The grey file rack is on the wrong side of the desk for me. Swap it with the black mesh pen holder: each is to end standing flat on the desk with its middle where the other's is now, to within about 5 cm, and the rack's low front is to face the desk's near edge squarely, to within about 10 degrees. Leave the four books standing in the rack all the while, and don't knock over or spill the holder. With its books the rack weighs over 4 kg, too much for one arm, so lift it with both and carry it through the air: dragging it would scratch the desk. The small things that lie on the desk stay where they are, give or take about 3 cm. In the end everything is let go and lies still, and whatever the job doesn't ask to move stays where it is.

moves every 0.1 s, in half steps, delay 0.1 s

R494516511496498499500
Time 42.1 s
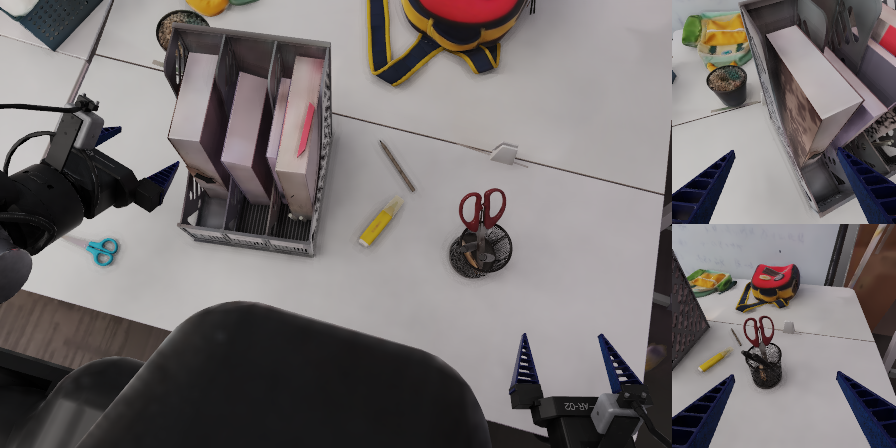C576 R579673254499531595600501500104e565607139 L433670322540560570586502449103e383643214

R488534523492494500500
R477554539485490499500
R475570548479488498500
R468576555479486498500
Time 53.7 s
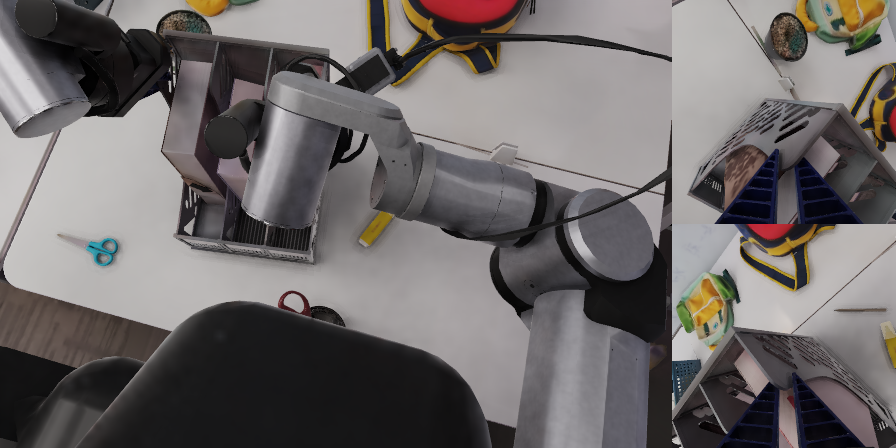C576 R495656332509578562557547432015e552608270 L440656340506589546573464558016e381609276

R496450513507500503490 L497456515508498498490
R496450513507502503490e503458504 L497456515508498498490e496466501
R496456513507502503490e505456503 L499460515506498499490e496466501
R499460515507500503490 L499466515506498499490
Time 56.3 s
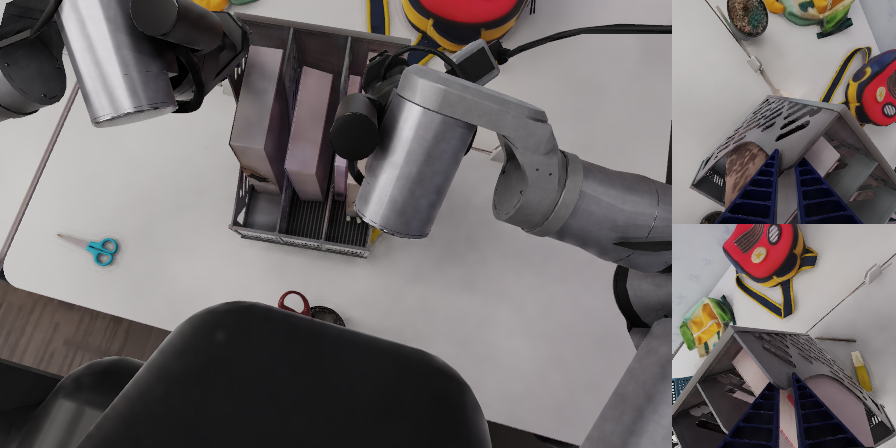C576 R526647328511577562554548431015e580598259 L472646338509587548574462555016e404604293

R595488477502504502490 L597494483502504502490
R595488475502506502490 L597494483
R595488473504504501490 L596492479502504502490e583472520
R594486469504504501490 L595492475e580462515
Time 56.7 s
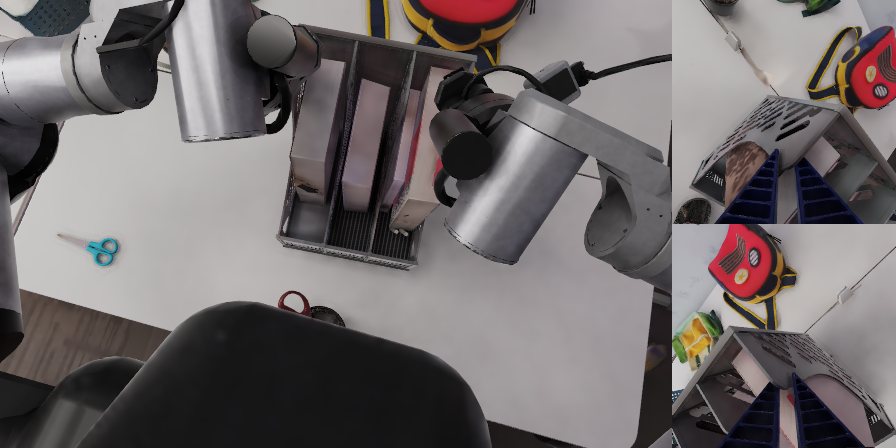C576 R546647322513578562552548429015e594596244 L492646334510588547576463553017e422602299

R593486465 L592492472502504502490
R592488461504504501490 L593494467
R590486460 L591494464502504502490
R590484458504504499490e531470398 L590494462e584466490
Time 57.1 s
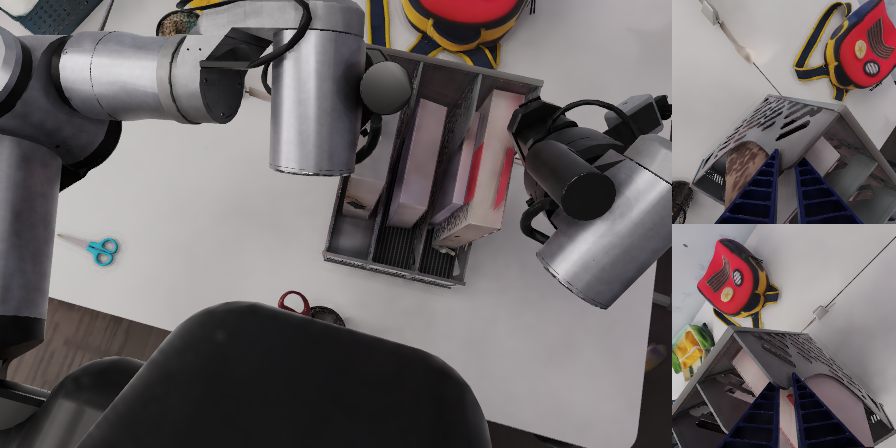C576 R566647313514578562550548428015e604591225 L512646326511588547577463551017e440597300

R589486454e520460394 L590494458504504501490e582460484
R588486452504504501490 L589492456
R581486456 L579494458
R572486461504504499490 L572496461502502500490
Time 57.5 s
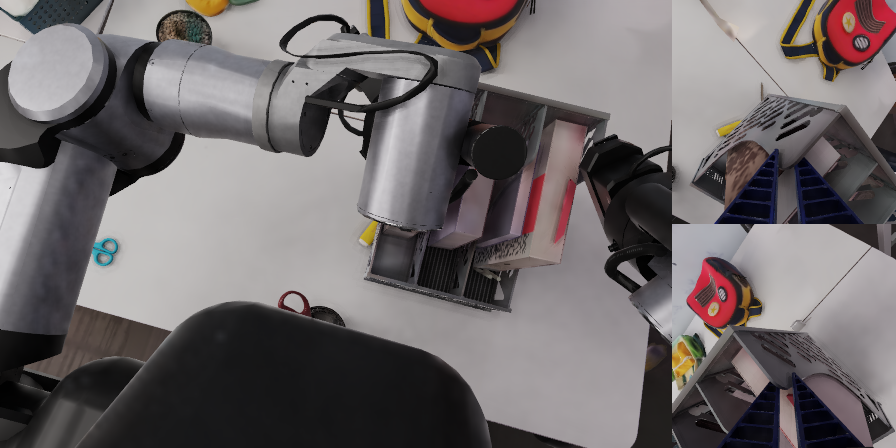C576 R584647301515578561548548427014e606580204 L530646316512587547578463550017e457593296

R559490468 L557500470e552468473
R551496472 L552504473502502502490e546466473
R539506480 L537510482
R518502497e492484489 L517506495e518500490
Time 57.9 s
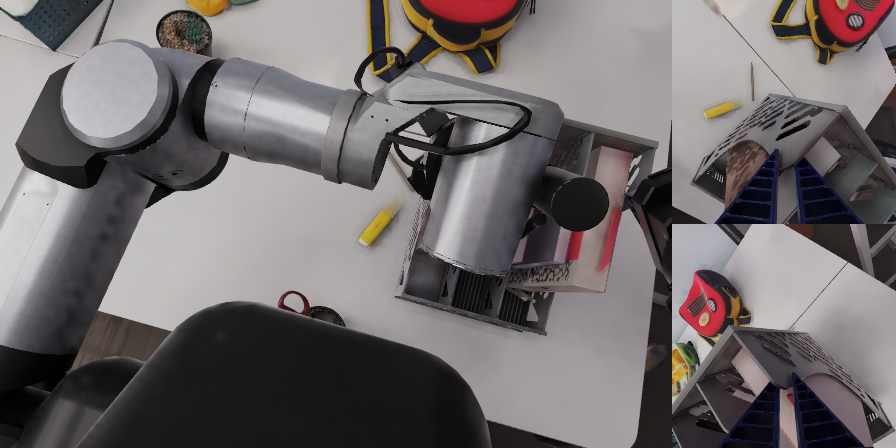C576 R595648294516577561547548426014e602569193 L541647310513587547579462548017e467590291

R503494505e498496498 Le506510499
R500488510e500498500 L497496507e502516502
R513494502504502499490 L510506498
R516506497 L515516493
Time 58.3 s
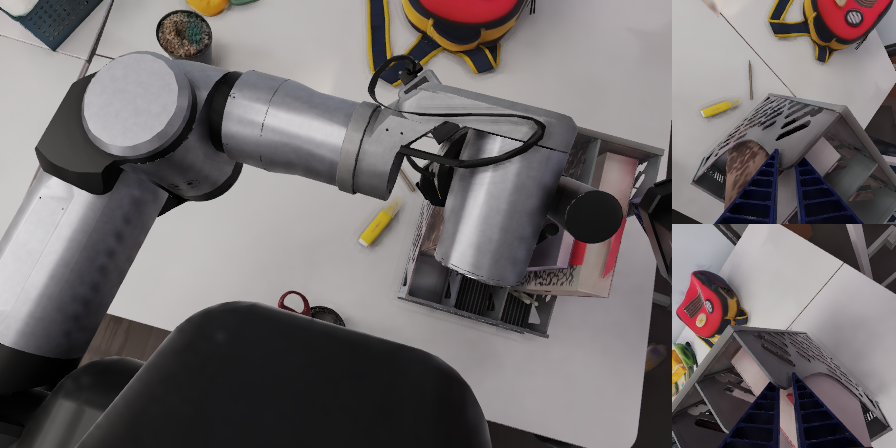C576 R596649293516577561547548426014e602568192 L543648309513587547579462548017e469592290

R510502500e497494496 L509512496e507516496
R505506503 L502514500
R502508508 L501516504
R502512510 L501522506
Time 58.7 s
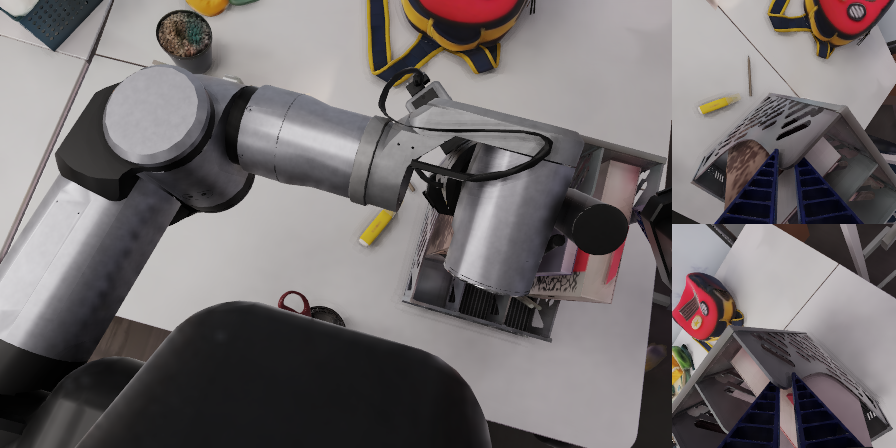C576 R598652292517577561547548426014e602568192 L545651308513587547579462548017e471594289

R502516520 L501524514e496488503
R504514530 L503524524e496488501
R506510540 L503518536
R507508546 L506518542
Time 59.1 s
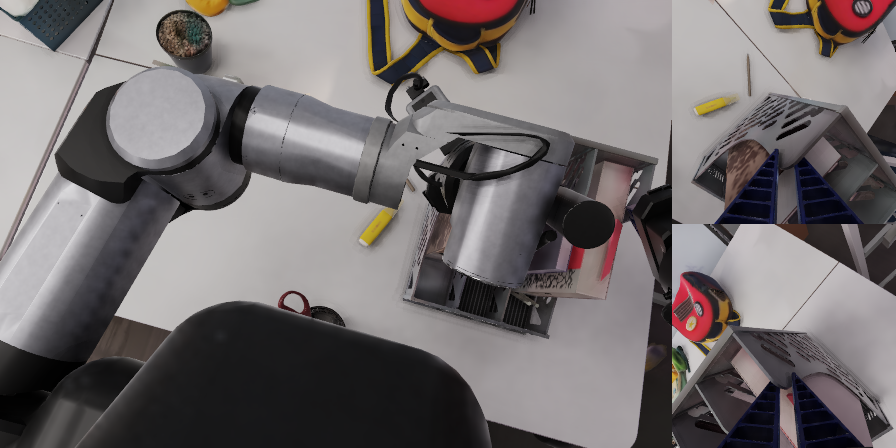C576 R599657296517578561546548426014e604573196 L546656311513588547579463548017e471595289

R507510535 L504520532
R503512526 L502520522
R501510514 L500520508e500496500
R499510504 L498518498e500492500
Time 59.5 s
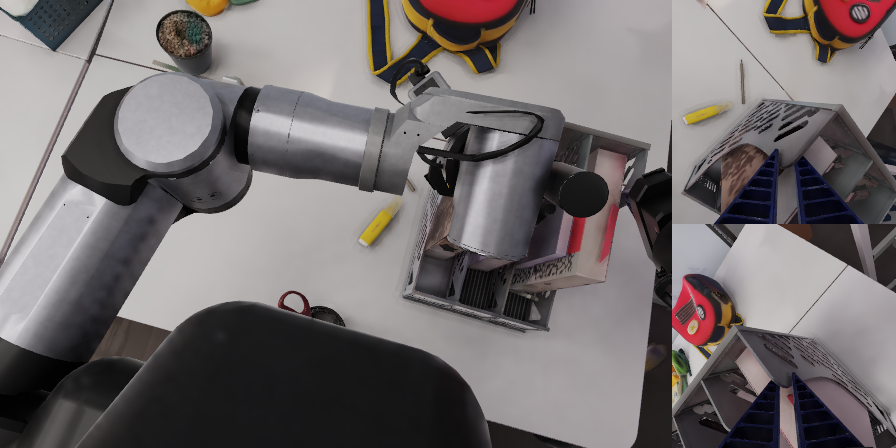C576 R600660301517577562547549426014e606579199 L547659316513587548578462549017e471596289

R500510498 L496514493
R498510498 L496512493
R498506498 L497508496
R497504496 L497506496
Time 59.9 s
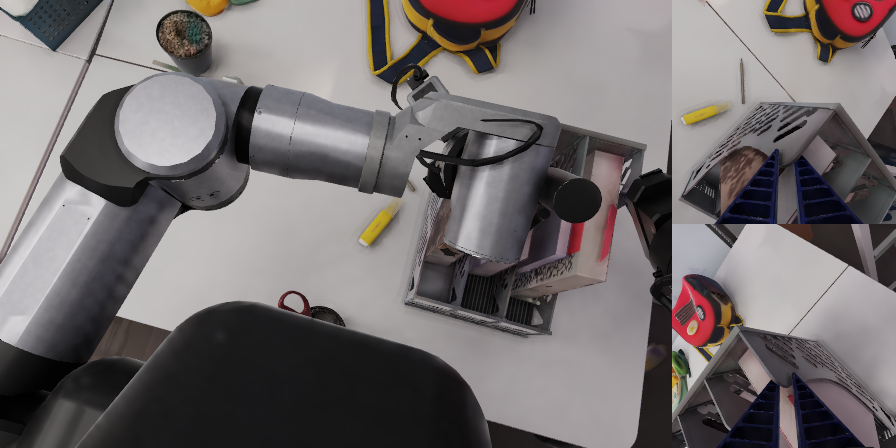C576 R600661301517576562547549427015e607580199 L547661316513587548578461549016e471595289

R497504496 L497506496
R498504498 L497504496
R496502499 L497504496
R496502499 L497504496
R498502498 L498504498
hold
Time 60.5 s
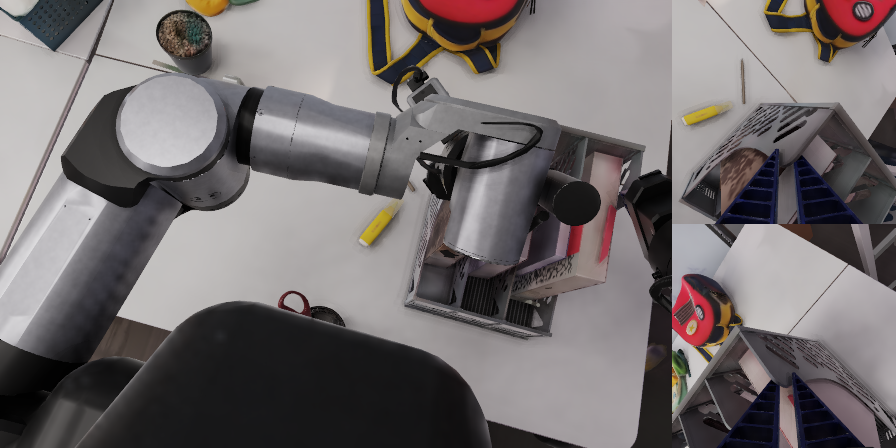C576 R600661300517576562547549427015e607580199 L547661316513587548579462548016e472595289

hold
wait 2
R498500500500500500525 L500500498500500500523
R498500500500500500525e500500500 L500500498500500500524e498506500
R500502500500500498519 L502500498498500498518
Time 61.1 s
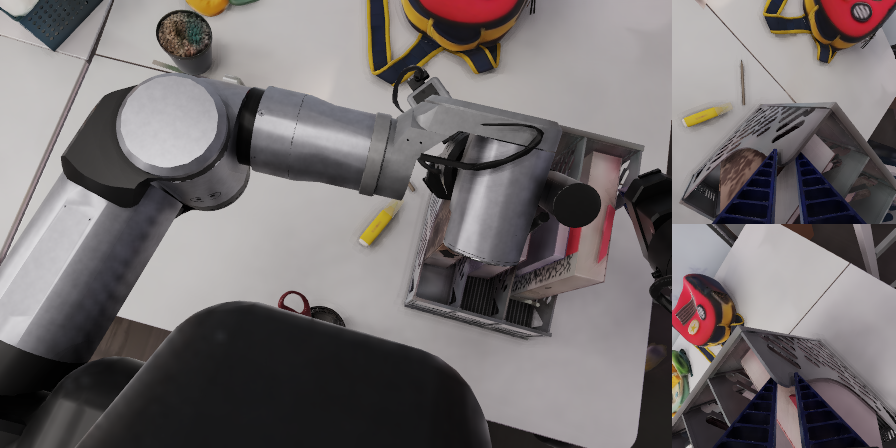C576 R599661301517576563547550427027e607580199 L547661316513586549579461548027e472595289

R501506496498500498505e500502500 L495510495496498503505e500512500
R496488478496492493500 L495488493499506506500
R496486480496492493500e493476485 L495490493501506504500e498500500
R500494492e497490495 L496494501e496510503
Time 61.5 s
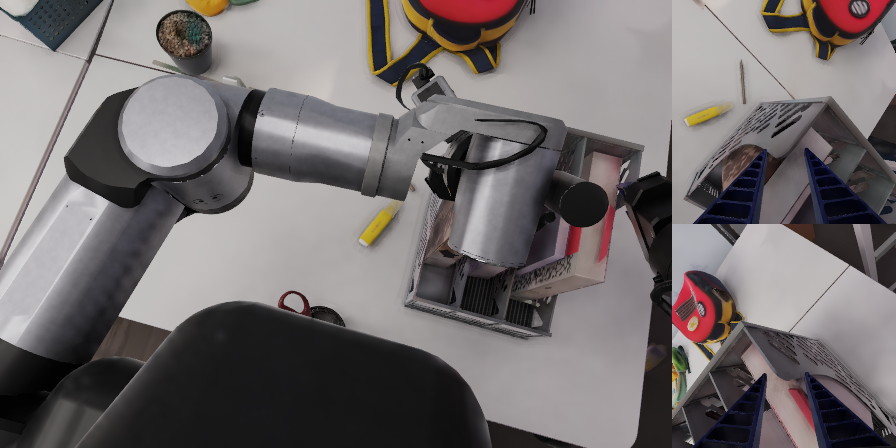C576 R599659299517576563550548428040e606578198 L547659315513587548581462545039e472596288

R496486480496492493500 L491488496499506506500
R498488478496492493506e491476485 L495490493499506506500e500500500
R491476457501476485506 L486466491502516510500
R493486463500480490500e473448469 L484476491500514510500e493494505
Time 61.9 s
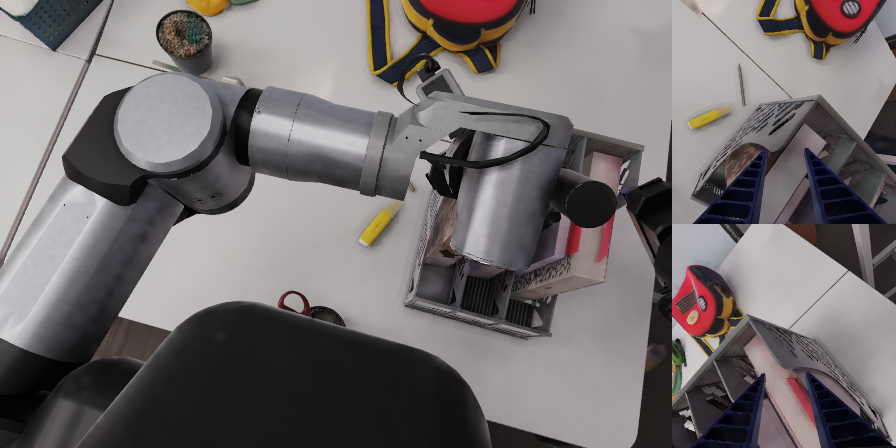C576 R598655296516575564557545432044e604572195 L546656314513587548584465540039e471595289

R491484443499474484500 L482458493502518512500
R479496427508448480508 L444470497503526518500
R480518408514434479508 L413470513505528517500
R481540402515432483512 L395490517506526519500
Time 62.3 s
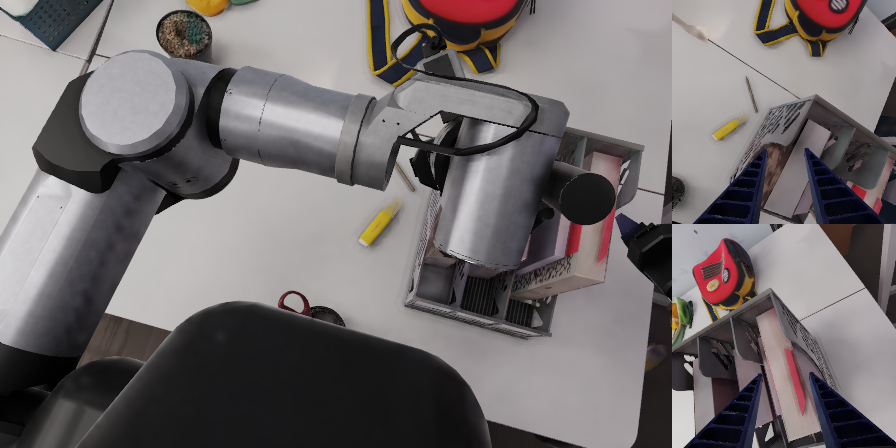C576 R594652285504569572581540457051e595559186 L539648314513586549593473524039e465591292

R482538408517432484508 L397494514505524517500e410460528
R485538411519434484512 L393498515503524518500e406454521
R485538411519432484508 L392494521506522519500
R465546417517430484512 L393498517505520517495
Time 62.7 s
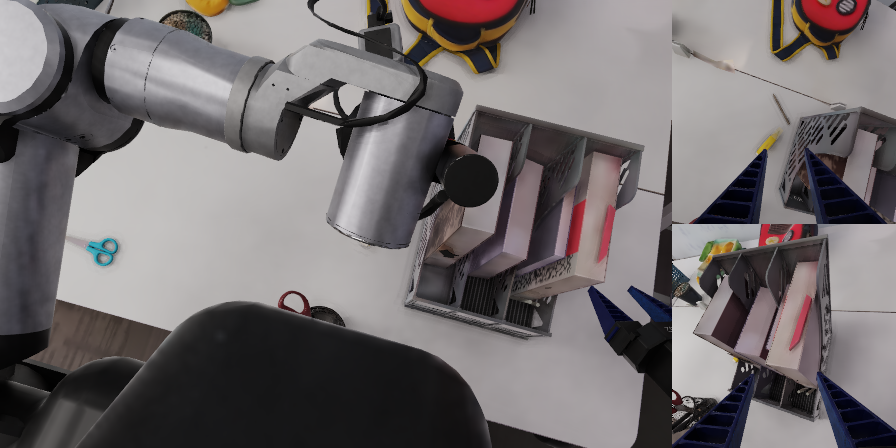C576 R588658267472559575595530512066e594560181 L518645317511586550598484506039e446584297

R454554419517430484509 L393500517505518515495
R428562433516434487513 L393502517503514514495e403474495
R413568442513438485509 L395502515502512512500e404472486
R396566459510446490510 L392502519504508511500
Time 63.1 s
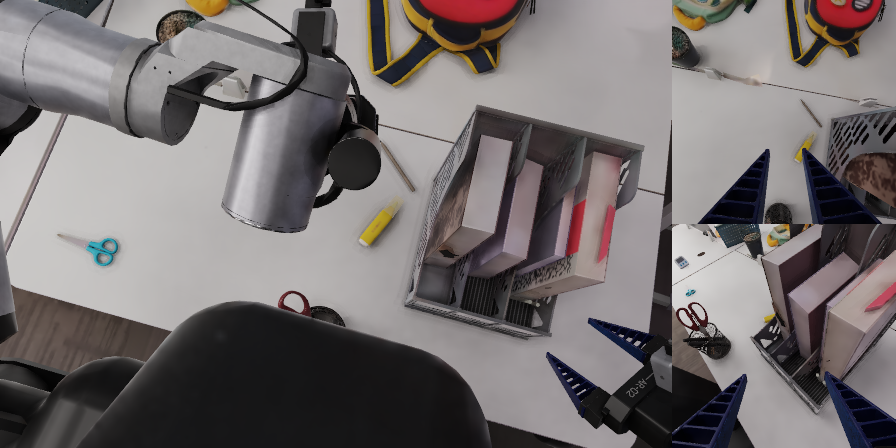C576 R573671251440555558575512566084e600569185 L494643322509585552599494491034e424580297

R391566473509456492506 L393506515502504510500
R385564484505464495507 L393508515502500508500
R384562490503470495500 L393508517501496506500
R384558499503474495506 L393508517503494504500
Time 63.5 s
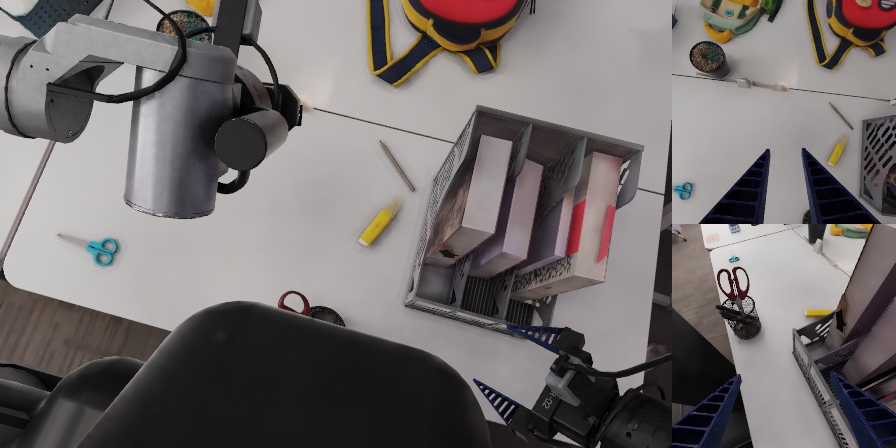C576 R553683248430556544556506582092e605579192 L476644325506584554599499490033e407578292

R382558503501476496500 L393508517502490502500
R381558505502478498505 L393510515500488502500
R381556507504478497500 L393512517500488502500
R388554502501478496505 L403512513500490502500
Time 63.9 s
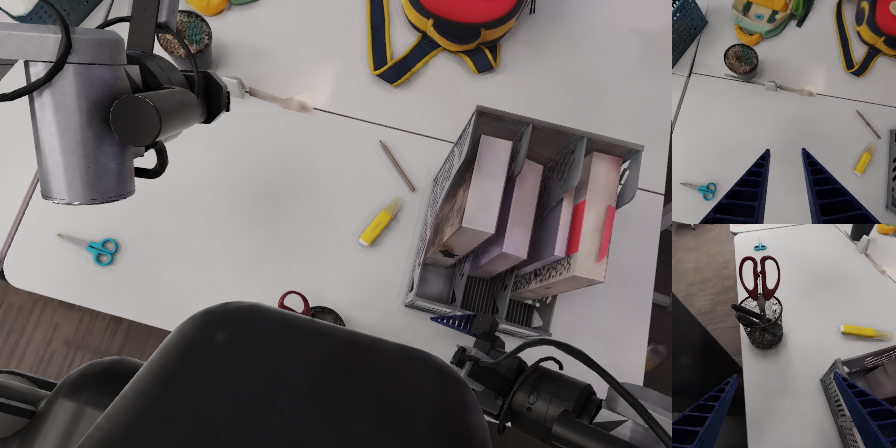C576 R526696249424557532541503591099e608598204 L452644330502583556600500497033e389577280

R397550504503478495500 L413512511500490502500
R423538503502484498500 L434510507500492502500
R447530500502490498500 L452510503498494502500
R478520500 L473508499
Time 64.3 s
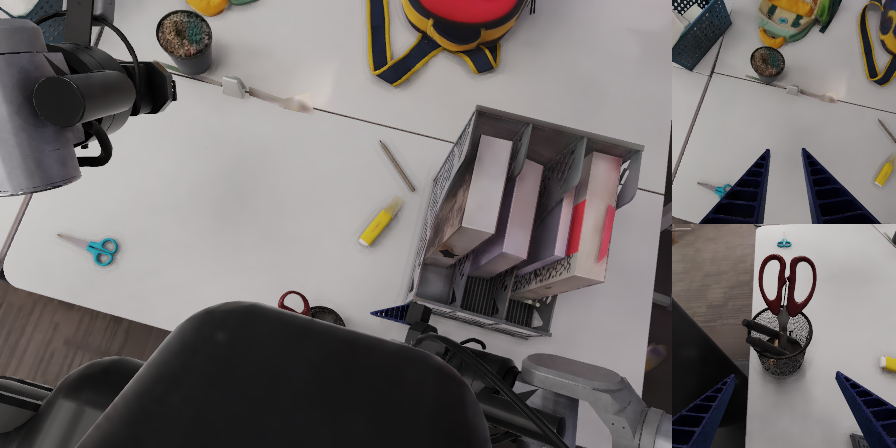C576 R510704250422558524530501595102e606611215 L439645333500582558600500501033e381576271

R493508497 L485506499
R502504498 L493506497
L493506497
L493506497
L493506497
L493504497
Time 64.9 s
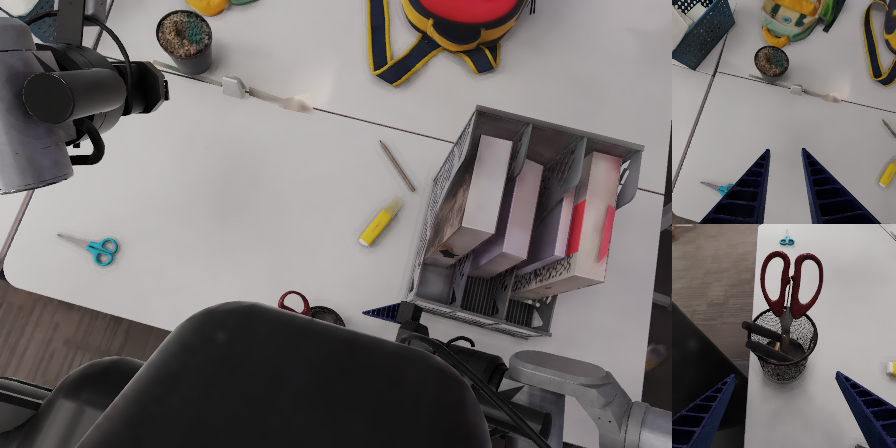C576 R509705251422558524529500596102e605614216 L438645333499582557600501501033e380576269

L496504499
hold
hold
hold
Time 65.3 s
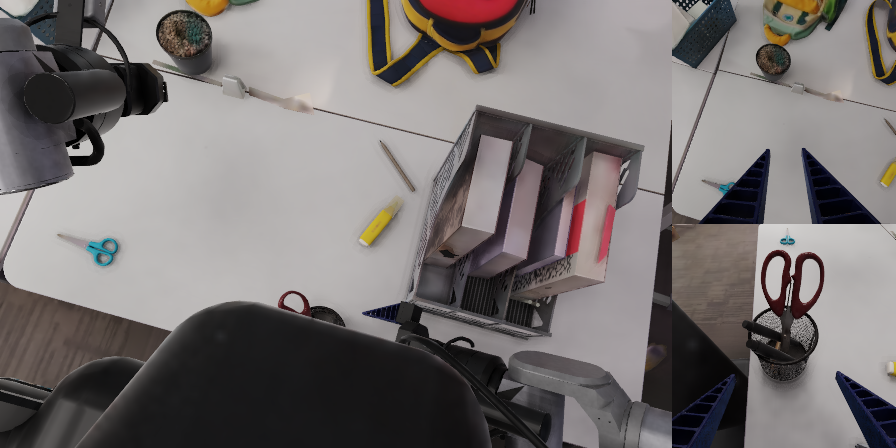C576 R509705250422559524529500596102e605615217 L438646332498582557600501502033e380576269

hold
R487512505
R473522507
R462530514
R456534517
R452536518
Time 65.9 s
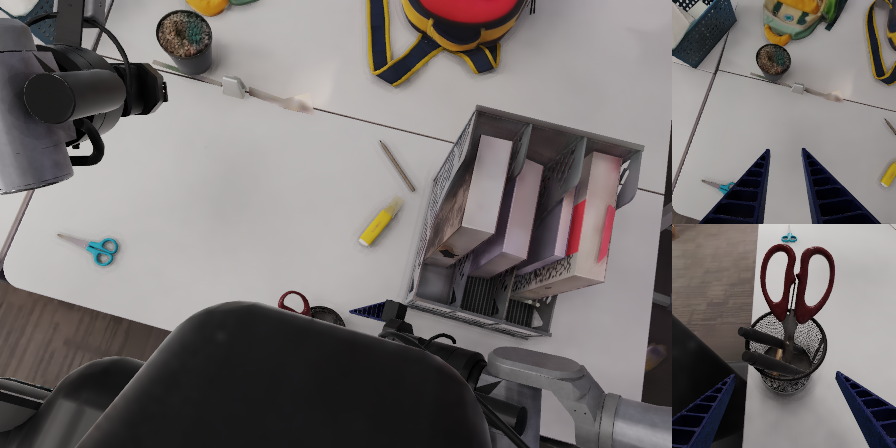C576 R501711252422559523529500596102e601623220 L438646332498582557600501502033e380576269

R454536517
R464530515
R472524514
R485514509500502500469
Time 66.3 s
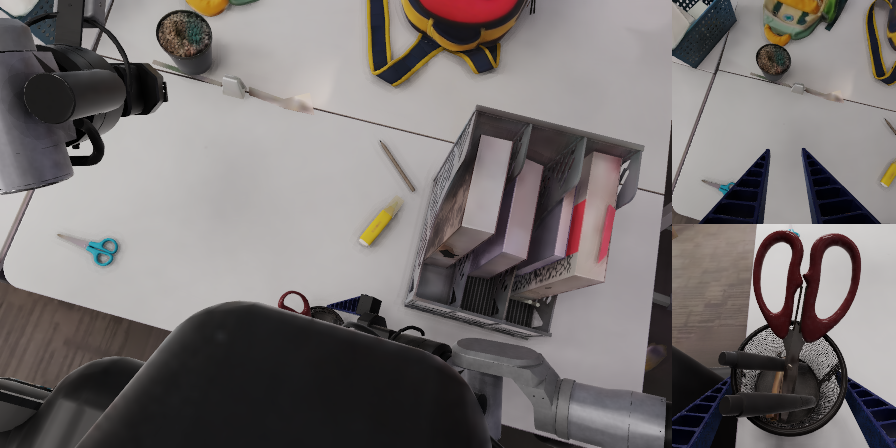C576 R493716254422558523529500596102e597631223 L438646332498582557600501502033e380576269

R497504505500500500469
R502498502500500500481
R502496502500500500483
R502486502500502500483
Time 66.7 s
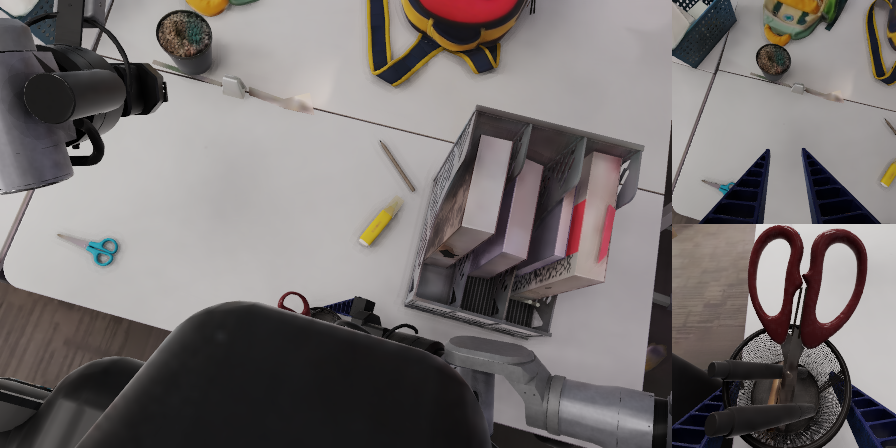C576 R492717255422558523528500596089e595632224 L438646332498582557600501502033e380576269

R503478504500502500483
R501468504
R499466504
R498478502
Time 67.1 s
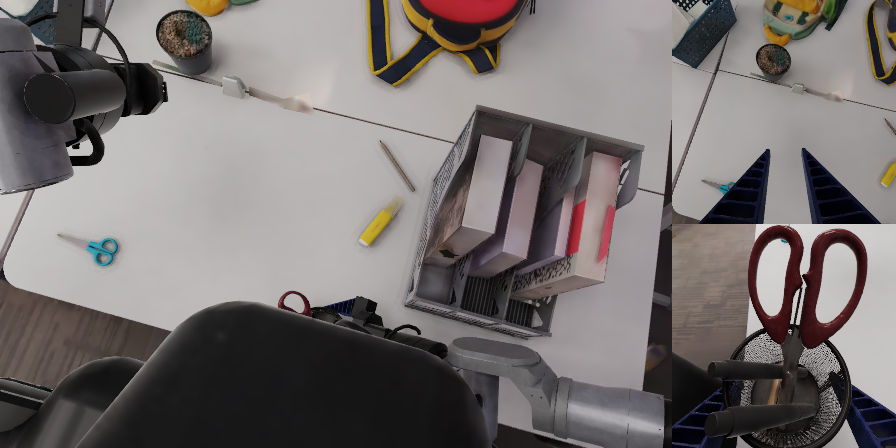C576 R492713254423559524529500596089e597630223 L438646332498582557600501502033e380576269

R501492504
R503498504
R501498504
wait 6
R491498524500504500490
R483500548500510500490
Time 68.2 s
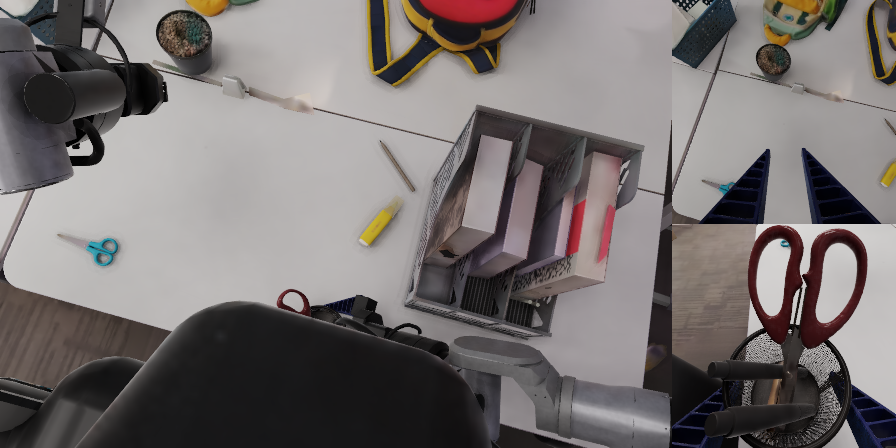C576 R492711256423559524530500595089e597629225 L438646332498582557600501502033e380576269

R469498582500516500490
R462500599500522500490
R457498612502522500490
R457500612500524500490
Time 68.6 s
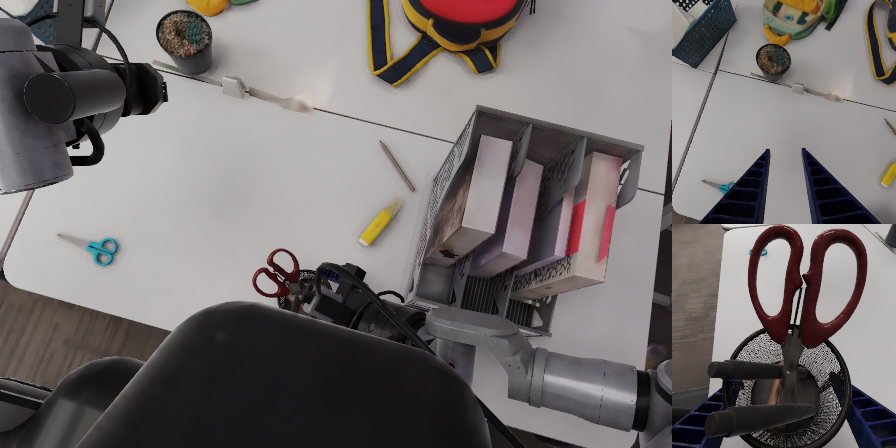C576 R485711272426559533542501591089e590634231 L438646332498582557600501502033e380576269

R458498616502524500490
R458500616502524500490
R460500618502526498490
R460500616502526498490
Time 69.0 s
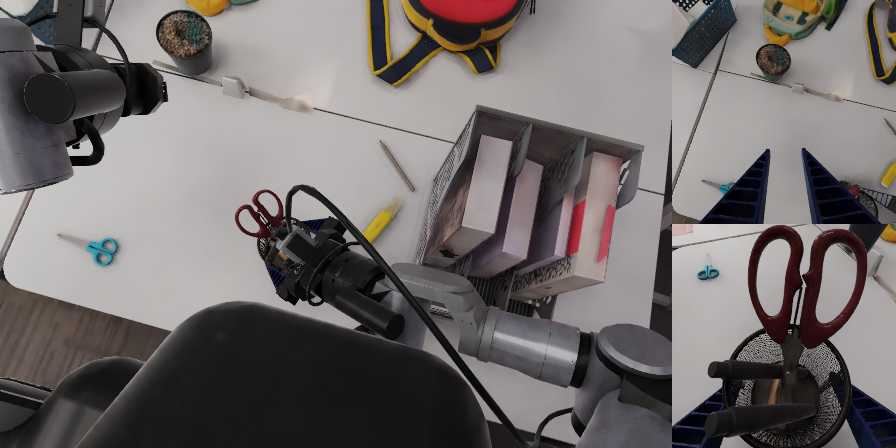C576 R475711298435559548559501581089e575641241 L438646332498582557600501502033e380576269

R457498614500524500490
R460500616500524500490
R468506604502522500490e414516527
R473514589502520498490e416514519
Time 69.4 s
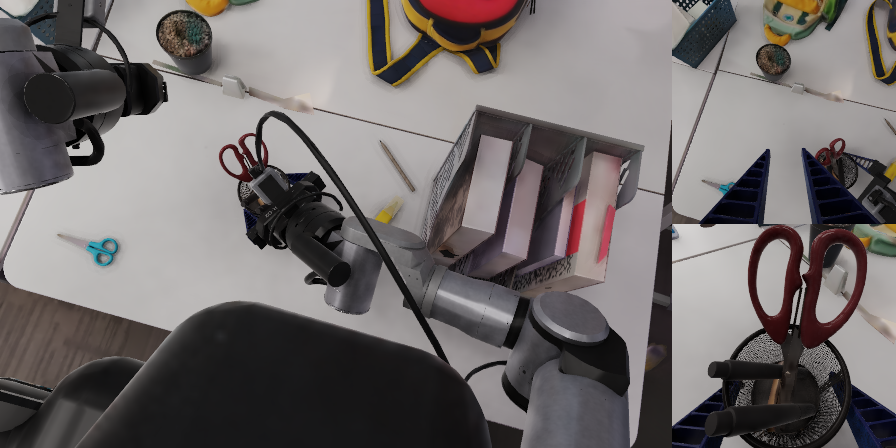C576 R467710318442558557570501571089e561644248 L438646332498582557600501502033e380576269

R487530549500512498490
R496534521
R505530505
R500516498
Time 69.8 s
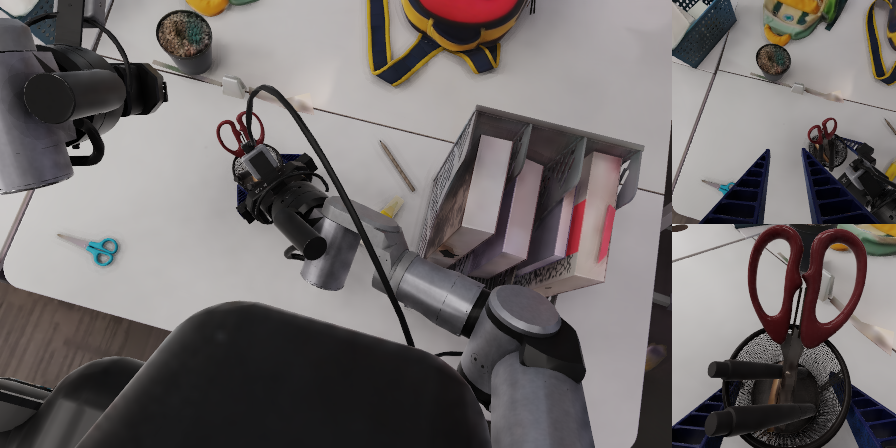C576 R465715328446558561575500566089e550646250 L438646332498582557600501502033e380576269

R497506496500500500516
R497504496500500500516
R500502498500500500512
hold
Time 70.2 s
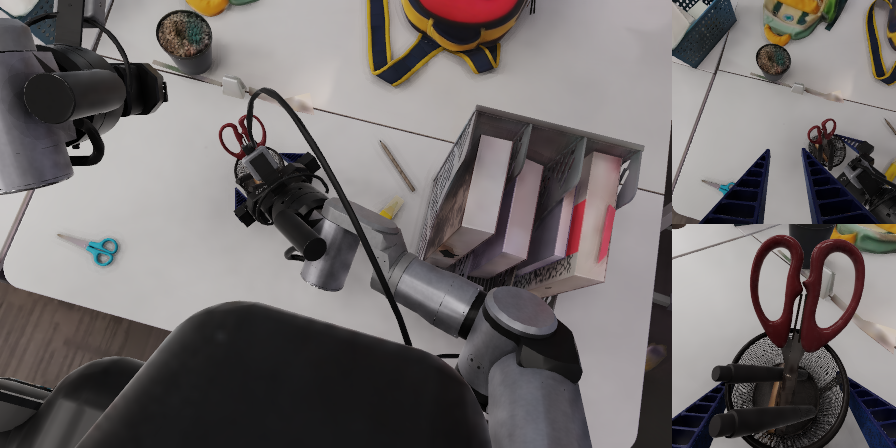C576 R464716328446558561575500566103e550647250 L438646332498582557600501502033e380576269

R500504498
hold
hold
hold
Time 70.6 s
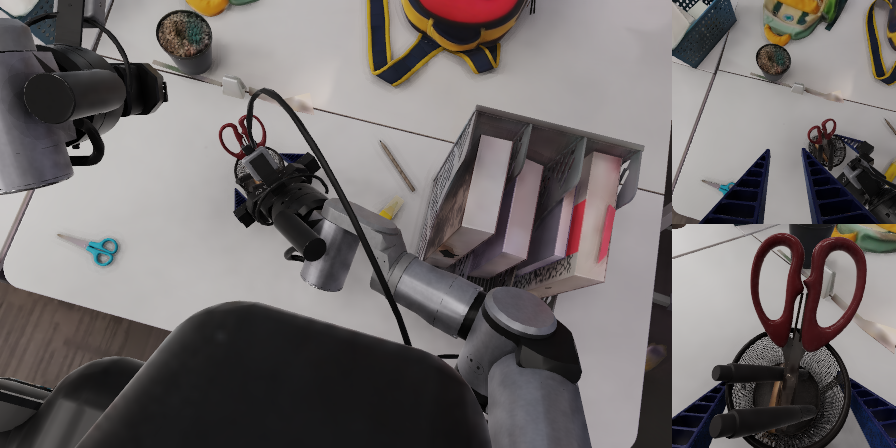C576 R464717328446558561575500566103e550647249 L438646332498582557600501502033e380576269

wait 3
R510488488
R520476476
R532460467
R537450458
R538448456
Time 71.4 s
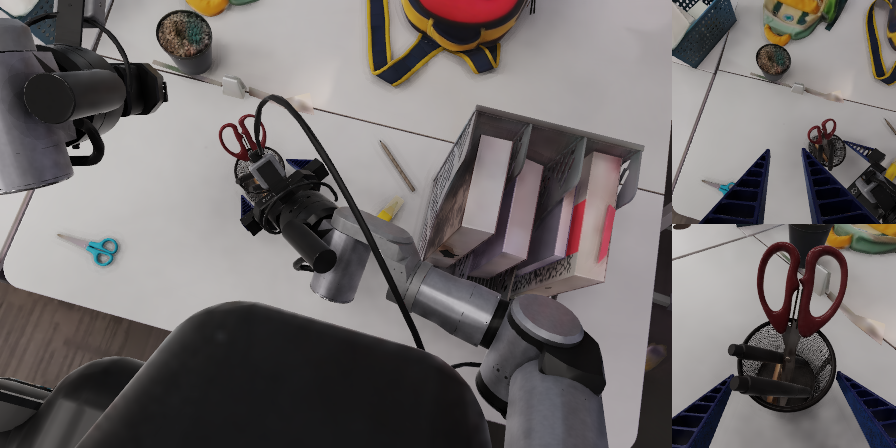C576 R471710321447559561575500566103e559647246 L438646332498582557600501502033e380576269

R536450454
R528458466
R521468473
R512482487
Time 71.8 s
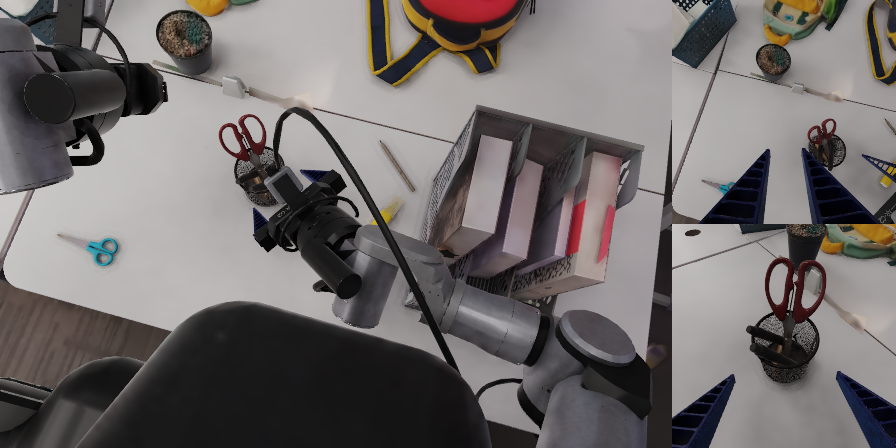C576 R476702314446558561575500566103e569645243 L438646332498582557600501502033e380576269

R505494497
hold
hold
hold
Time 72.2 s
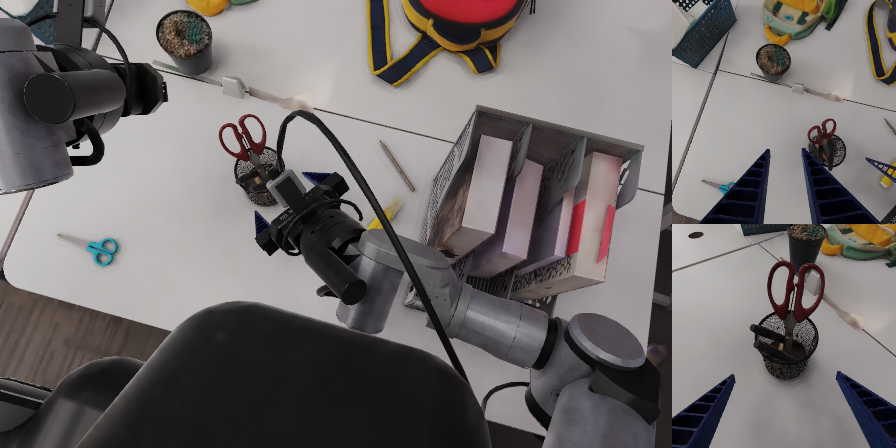C576 R477701313446558561575500566103e570645242 L438646332498582557600501502033e380576269

hold
hold
hold
hold
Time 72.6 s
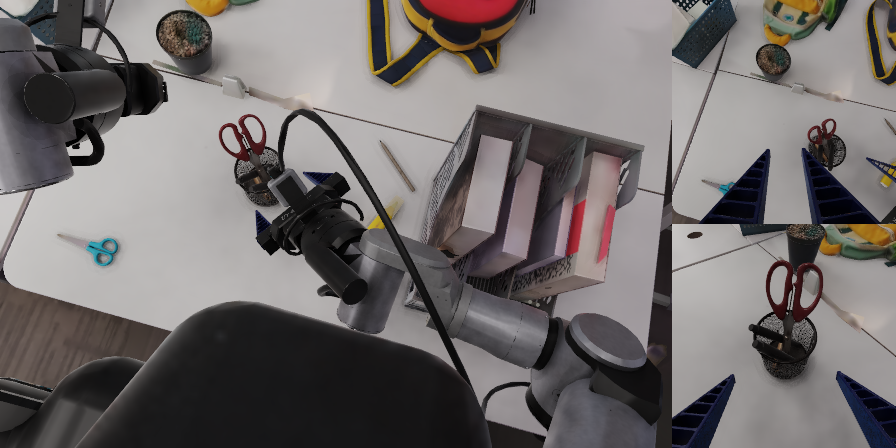C576 R477701313446558561575500566103e571645242 L438646332498582557600501502033e380576269

hold
hold
hold
hold
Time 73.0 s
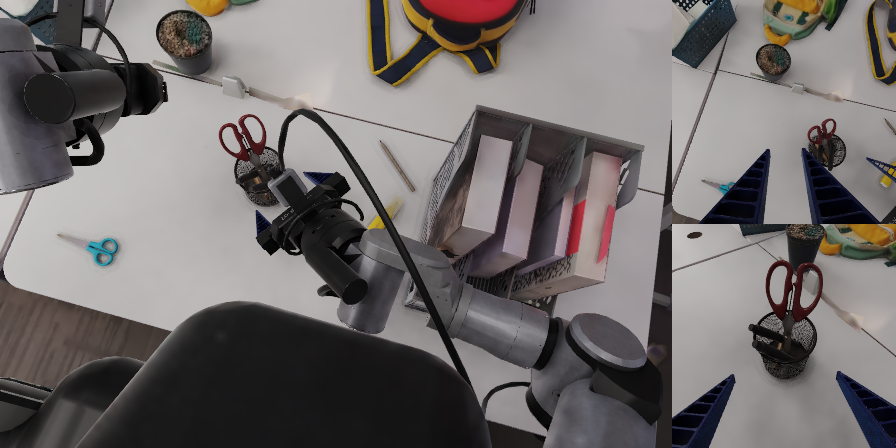C576 R477701313446558561575500566103e571645242 L438646332498582557600501502033e380576269

hold
hold
hold
hold
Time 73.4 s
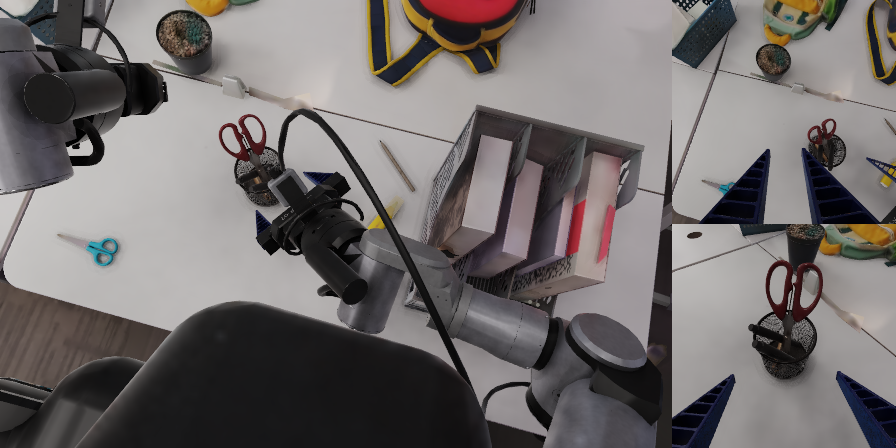C576 R477701313446558561575500566103e571645242 L438646332498582557600501502033e380576269

done
